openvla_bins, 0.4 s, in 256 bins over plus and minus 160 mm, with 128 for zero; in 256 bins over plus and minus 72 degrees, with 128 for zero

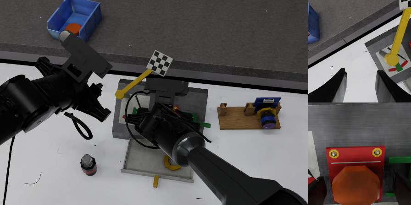R 27 45 804, 10 3 99, 99 12 -10, 74. L -128 -40 665, 24 -21 95, 77 64 -5, 33. Camera 758, 0 -58 -81

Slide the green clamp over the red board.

152 116 100 127 134 112 190 128 128 128 128 128 128 87
